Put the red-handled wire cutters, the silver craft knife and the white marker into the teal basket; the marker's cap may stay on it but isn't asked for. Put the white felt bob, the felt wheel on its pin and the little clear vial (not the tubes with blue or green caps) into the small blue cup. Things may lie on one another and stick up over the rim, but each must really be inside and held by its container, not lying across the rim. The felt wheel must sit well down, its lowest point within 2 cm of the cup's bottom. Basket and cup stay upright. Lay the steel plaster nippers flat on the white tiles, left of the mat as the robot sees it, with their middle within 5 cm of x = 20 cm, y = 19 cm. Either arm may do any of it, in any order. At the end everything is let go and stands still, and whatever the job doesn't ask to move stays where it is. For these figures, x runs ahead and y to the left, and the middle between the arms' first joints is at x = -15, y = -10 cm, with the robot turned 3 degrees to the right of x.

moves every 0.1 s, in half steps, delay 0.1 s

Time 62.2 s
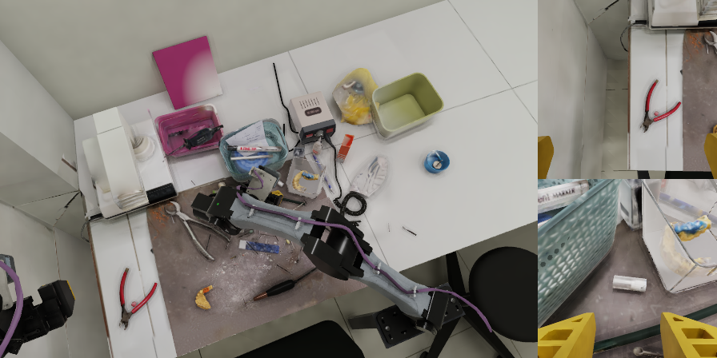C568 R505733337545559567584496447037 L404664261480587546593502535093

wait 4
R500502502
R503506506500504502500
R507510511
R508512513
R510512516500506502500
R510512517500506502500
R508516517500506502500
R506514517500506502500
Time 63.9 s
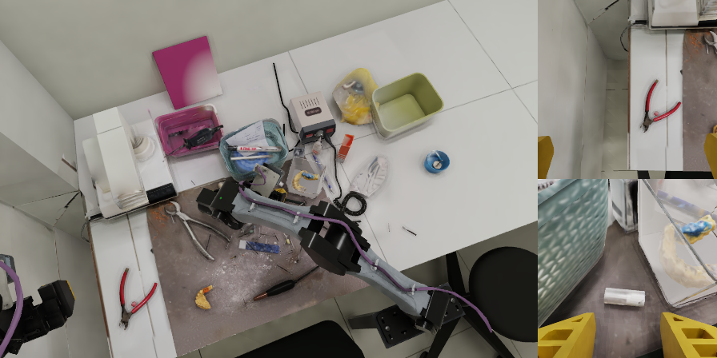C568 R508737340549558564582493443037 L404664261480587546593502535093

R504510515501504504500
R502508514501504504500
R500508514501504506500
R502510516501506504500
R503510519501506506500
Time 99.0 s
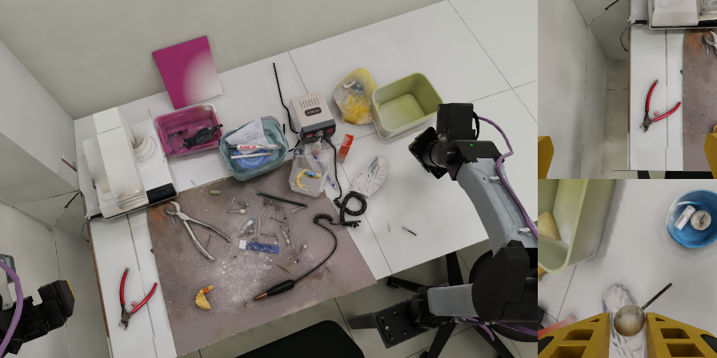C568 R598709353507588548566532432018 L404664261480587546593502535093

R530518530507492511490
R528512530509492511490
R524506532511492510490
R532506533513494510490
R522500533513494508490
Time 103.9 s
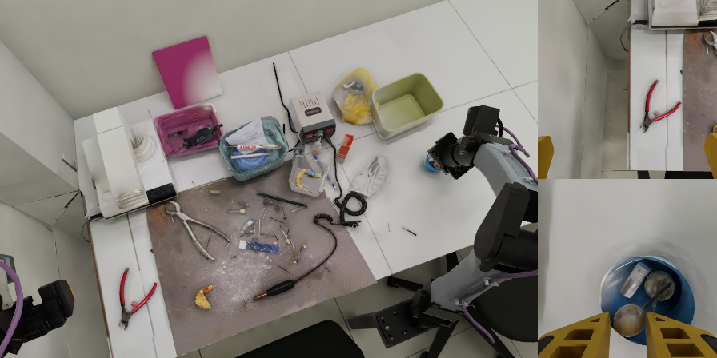C568 R616730358499593537561530427018 L404664261480587546593502535093

R502504514
R504500515500498500490
R504494517
R504488517
R502488514
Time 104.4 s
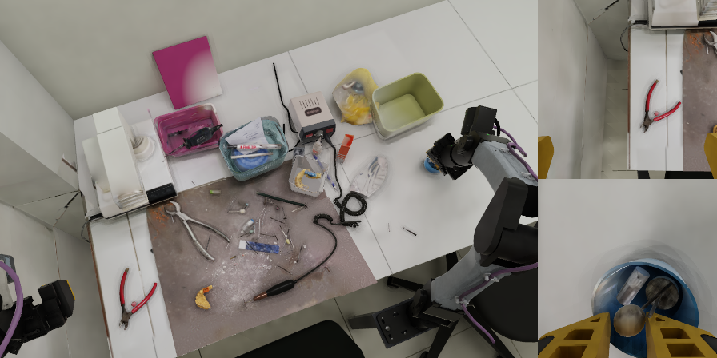C568 R616733359499594535561528426018 L404664261480587546593502535093

R502488512
R502488512
R503490510
R501494506502498498514
R500498502500500500507
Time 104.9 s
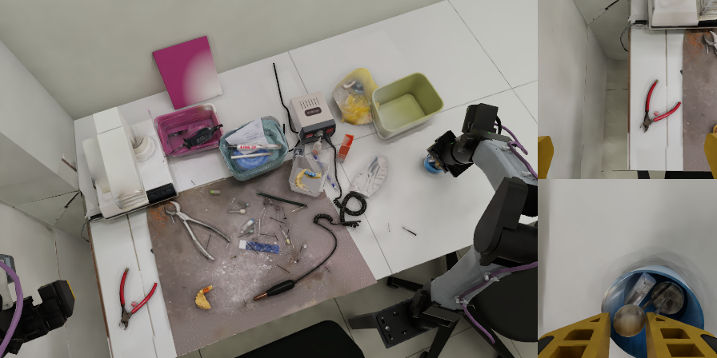C568 R617731360499593537561529427018 L404664261480587546593502535093

R498500498500500500505
hold
hold
hold
hold
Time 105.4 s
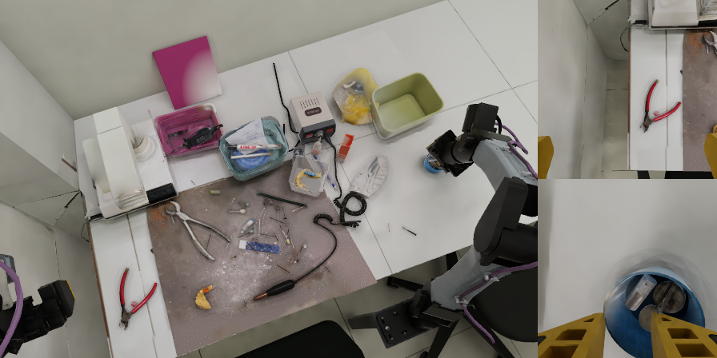C568 R617731360499593537561529427024 L404664261480587546593502535093

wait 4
R500482498504500499500 L506524501506508503500
R500464500508500497500 L512548502510516503500
R500440500515500496500 L518568502515526506500
R500416500521500495500 L517562510525532511500
R497400490525500493500 L512556518530534514460
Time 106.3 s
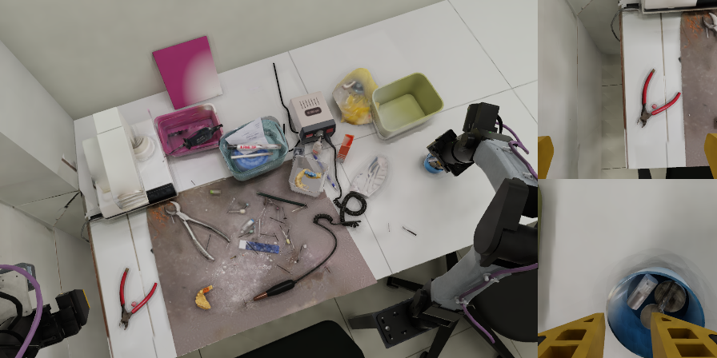C568 R617729361500592539562531427024 L407675259485587546596501529093

R495402477525500493500 L511554524534536517460
R490422456519500495500 L510554528536536517475
R487438446515500496500 L510554528536536519494
R484450437513500496500 L510552528538536519500
R483452433513500496500 L512550528537536521500
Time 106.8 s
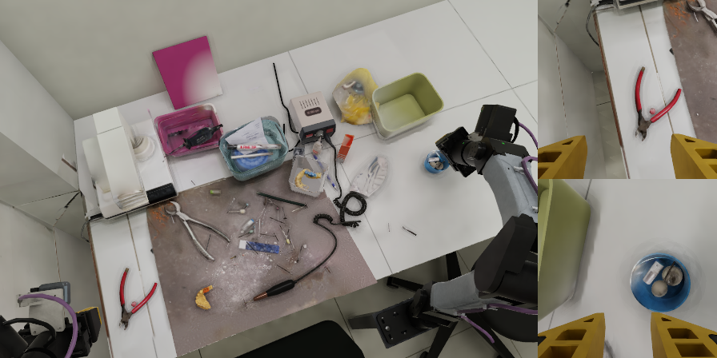C568 R615714356503586551563538432024 L411693258491581558599502512049

R489466450508500497500 L512550528537536521500
R494476471506500499500 L512548528539536524500
R500490488 L511548526539534524500
R499498490 L513548524539534526500
R499496490 L507518525533526521500
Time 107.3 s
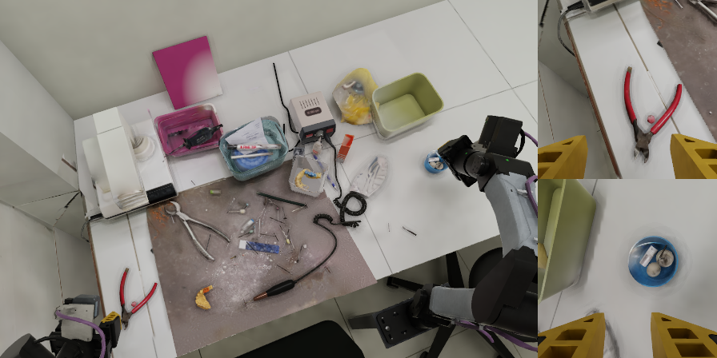C568 R614709350504583555563540434024 L415710259498571570600509495049

R499496492 L505512525533524521500
R499494492 L503508525533522521500
R501492494 L508522517530522518500
R501492496 L506510515524518515500
R500496498 L502500516522516515500
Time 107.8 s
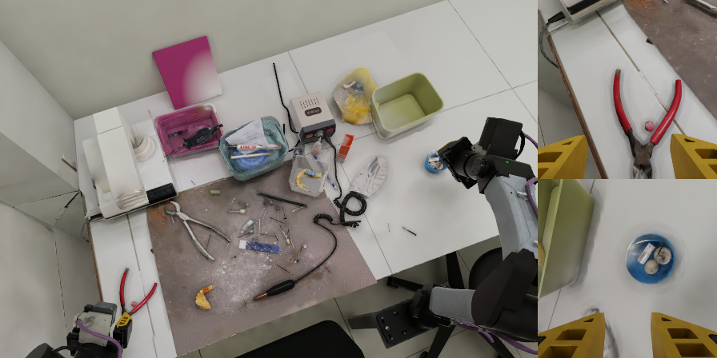C568 R614709349504583555563540434024 L417720260501562578598516485049

L502500516522514515500
L505510511519512511500
L505512509515512508500
L503508508515510508500
L503506508515510508500
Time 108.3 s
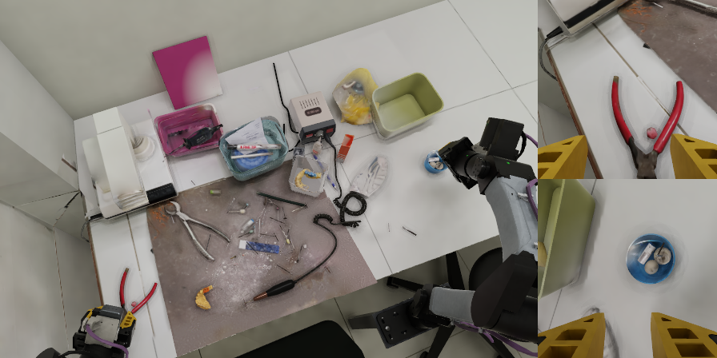C568 R614709349504583555563541434024 L418722261502556583595524481049

L505508507513510508500
L505506507513510508500
L503498506511508508500
L503496505509506505500
L501494504508506503500
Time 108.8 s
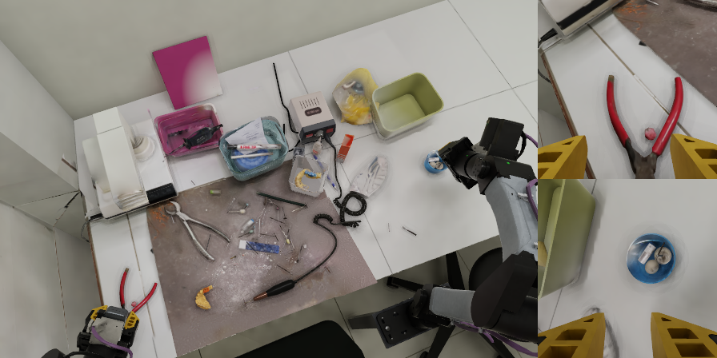C568 R614709349504583555564541434024 L418725261504554584594526479049

L504496503508506501500
L504498503506504501500
L504498503506504501500
L504498501
hold
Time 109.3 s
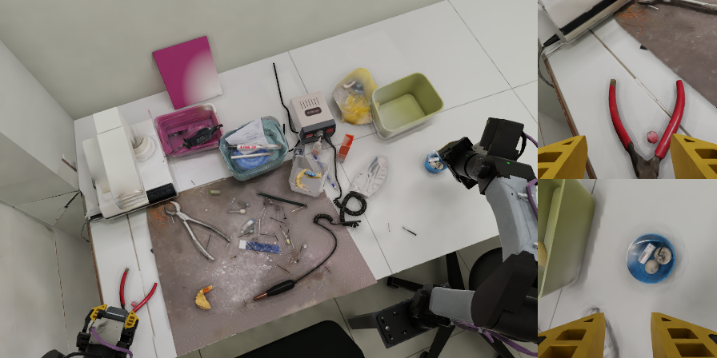C568 R614709349504583555563541434024 L418725262504552586594528479049

hold
hold
hold
hold
L500524500489500490500
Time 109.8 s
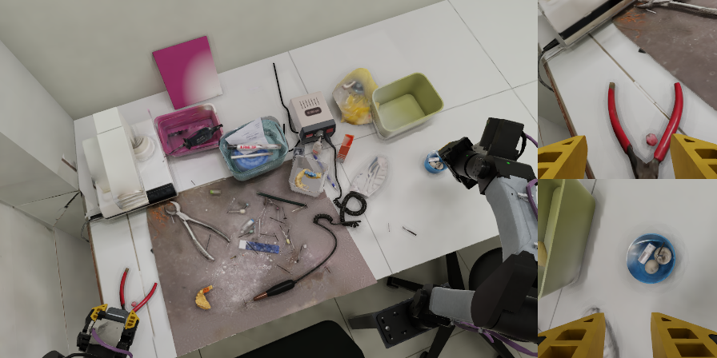C568 R614709349504583555563541434024 L419724262505550586593528478049

L498544500480500481500
L498540502482500481500
L493530505484500484500
L486510512491500493500
L484510514491500493500
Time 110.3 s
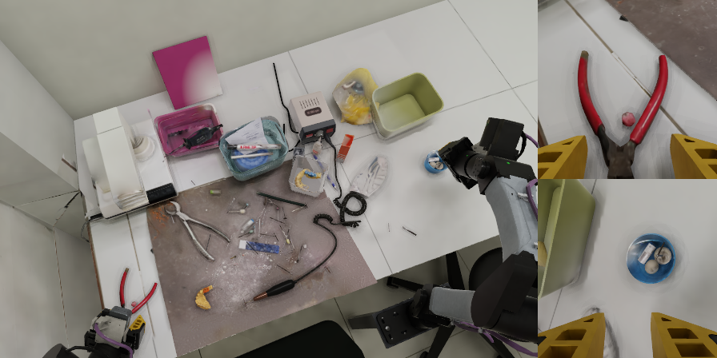C568 R614709349504583555563541434024 L421734260512560579596513475049

L488510513491500493500
L488508511493500495500
L488504513495500495500
L488504513495500495500
L488506511495500495500
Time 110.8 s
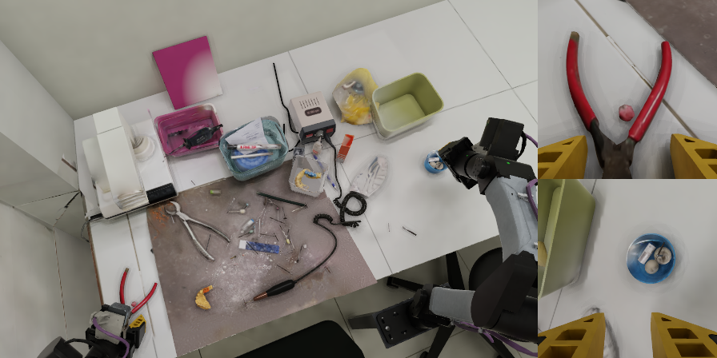C568 R614709349504583555563541434024 L420738260517565574597504475049

L488506511495500495500
L488504511
L491500509
L491500505
L492500503
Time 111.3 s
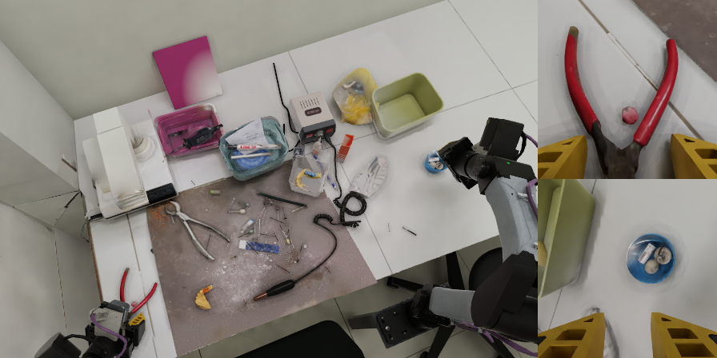C568 R614709349504583555563541434024 L420740261519565574597501474049

L492500503
L492500503
L494500503
L496500501
hold
L503504496
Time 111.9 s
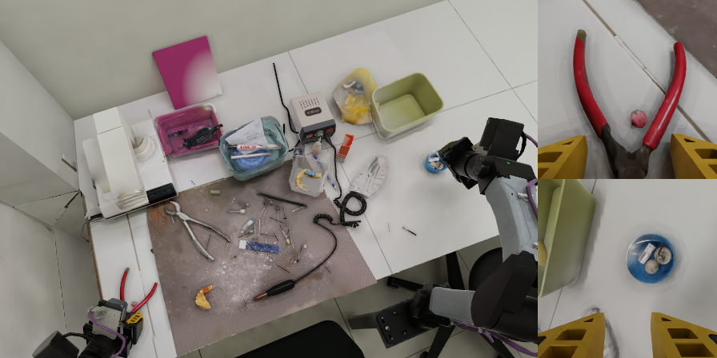C568 R614709349504583555563541434024 L418739262518565574597502474049

L505504497
L505502497
hold
hold
hold
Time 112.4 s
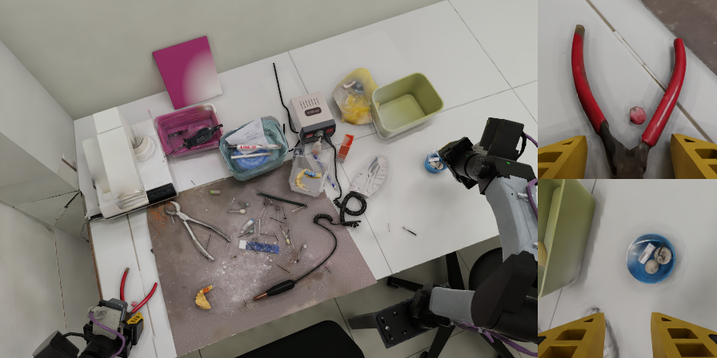C568 R614709349504583555563541434024 L419740262518566573597501475049

L502500500500500500490
L500500500500500500490
L500500500500500500494
hold
hold
